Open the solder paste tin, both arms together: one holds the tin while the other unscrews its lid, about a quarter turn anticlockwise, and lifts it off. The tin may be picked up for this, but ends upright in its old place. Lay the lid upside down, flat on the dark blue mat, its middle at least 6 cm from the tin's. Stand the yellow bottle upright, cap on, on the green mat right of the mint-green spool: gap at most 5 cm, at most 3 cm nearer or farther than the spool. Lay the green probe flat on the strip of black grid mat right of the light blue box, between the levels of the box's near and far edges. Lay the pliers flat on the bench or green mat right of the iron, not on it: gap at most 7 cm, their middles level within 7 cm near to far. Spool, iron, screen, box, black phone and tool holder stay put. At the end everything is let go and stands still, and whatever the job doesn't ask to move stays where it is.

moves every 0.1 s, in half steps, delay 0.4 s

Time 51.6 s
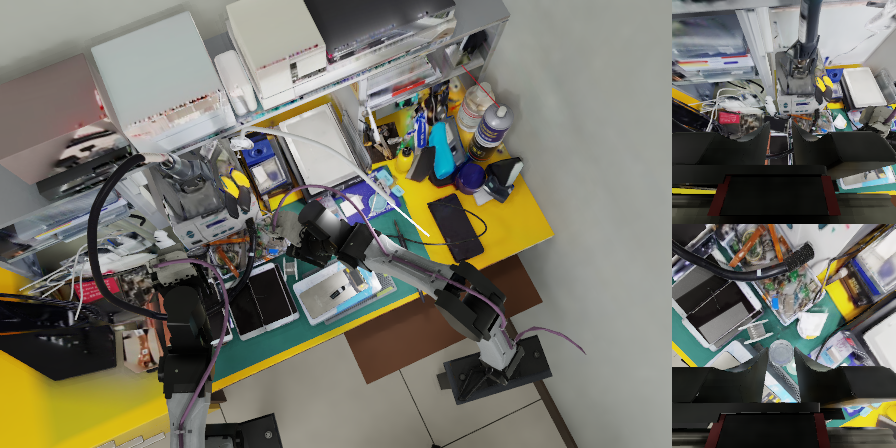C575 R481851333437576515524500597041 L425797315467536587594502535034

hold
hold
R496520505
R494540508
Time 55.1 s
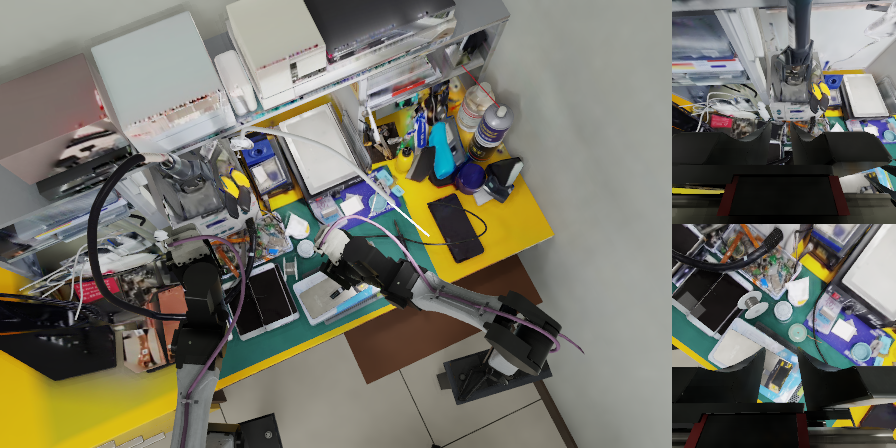C575 R499846325434563541550497587051 L429800325462535585592502540030

R566494509499512513500 L503502523504492502500
R555490509497504512500 L503502523504492500500
R554486517497500512500 L506500527506492501500
R566482529496502514500 L507504534506492501500
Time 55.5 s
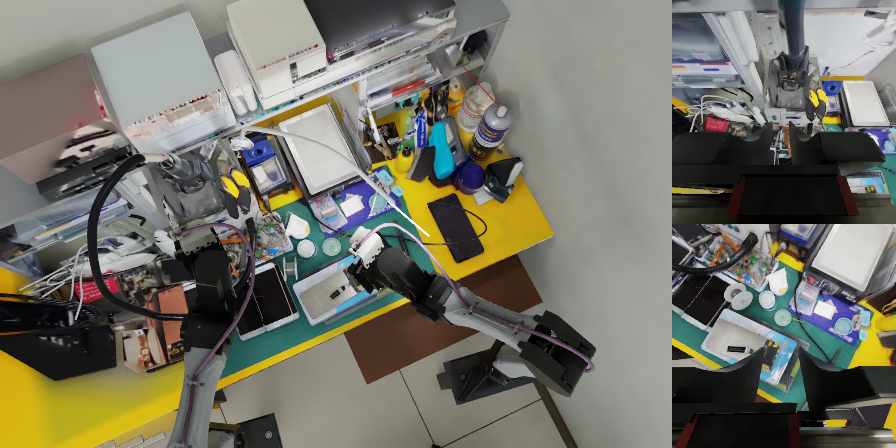C575 R513842327434554552562499579055 L431802331459533585590502543025

R545490511498496510500 L505506524502492501500
R534490513495494507505 L505506524502492501500
R530486522494494504505 L506502527506492501500
R533470540496498505500 L508508532506492501500
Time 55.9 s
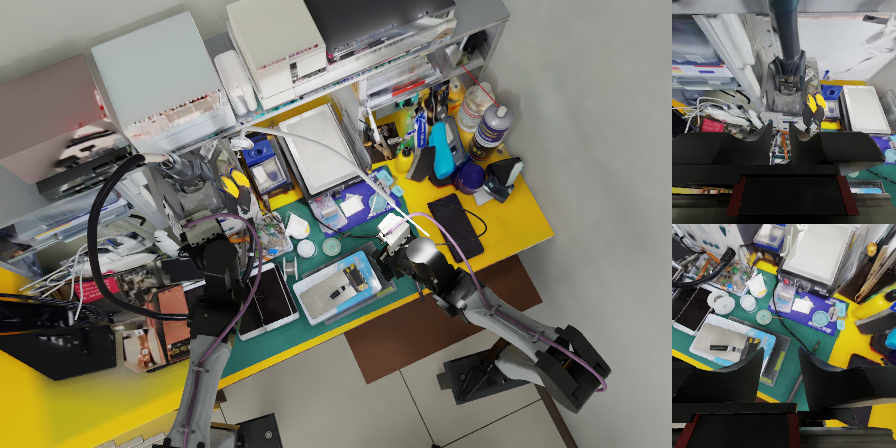C575 R523838333435549558568503573055 L433803335456532584589502546025

R512464533499496506500 L505508524504494502500
R502468540500496500500 L505508524502492501500
R500478550496500494500 L505504528504492500500
R504474571497504492500 L509506534506492501500
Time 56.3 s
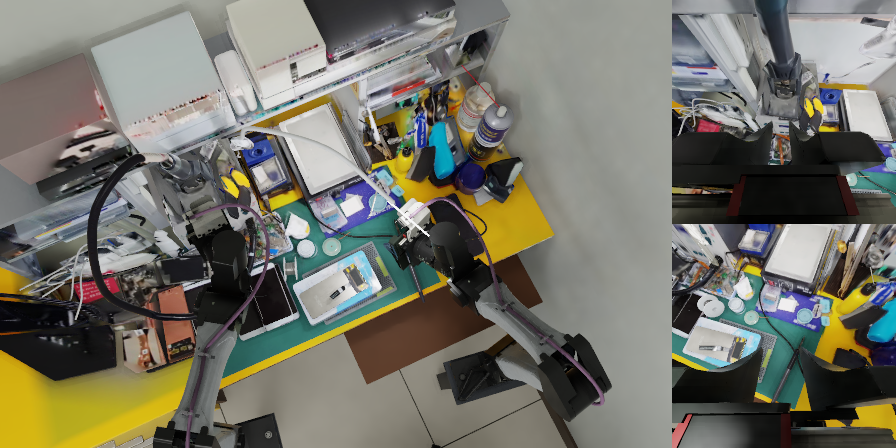C575 R532836340436549559571508570060 L434804340453531583587502549025

R502478551 L505506524504494500500
R508492552499504493505 L505508524502492501494
R512508558495504491505 L506506527504492500494
R517514575494508489500 L510510533504492502500
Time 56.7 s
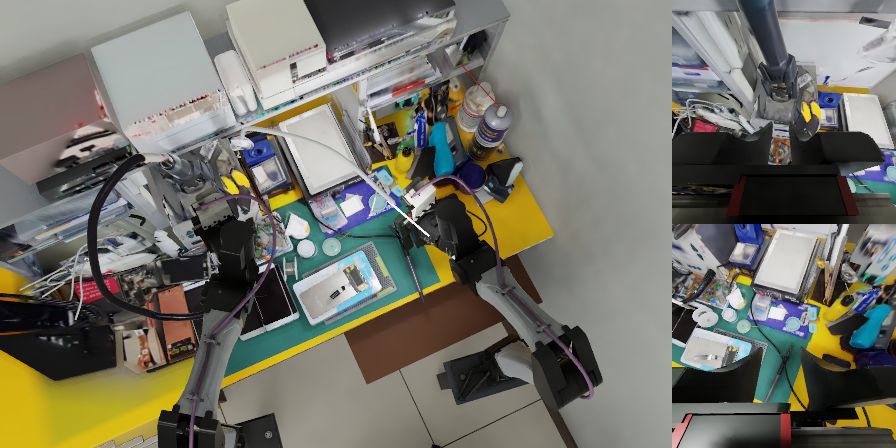C575 R533832349438551560572508568060 L435806344450530581586502552025

R514510552498504490500 L507510525504494502500
R519514547498504490500 L504514526504494502500
R524518554498504490500 L504516530504494500500
R529526563498506490500 L505522533502494501500
